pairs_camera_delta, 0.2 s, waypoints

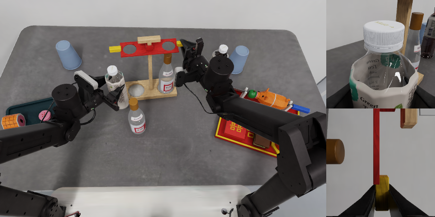R 64 -209 661, -47 -79 40, 3 -46 -89, 14. L -158 -88 697, 60 -58 55, 78 55 -28, 54. Camera 747, 3 -46 -89

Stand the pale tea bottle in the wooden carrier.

R: position x=+0 y=+0 z=+0 rotation rx=+0.0 ry=-0.1 rz=+0.0 grip=-14 | L: position x=+0 y=-4 z=-5 rotation rx=+1.3 ry=+0.3 rz=-0.1 grip=-40
